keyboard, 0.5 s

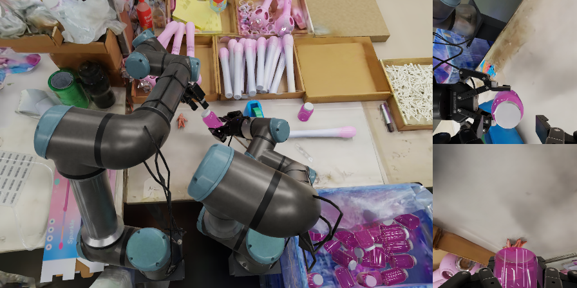R 29 1025 579, -64 65 42, -55 0 -84, 52. L -28 963 618, 62 67 -41, -56 74 37, 69. Camera 1146, 3 90 44, 100 -3 0

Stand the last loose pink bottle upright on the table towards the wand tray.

R> x40 L> d18 f19 s12 x1
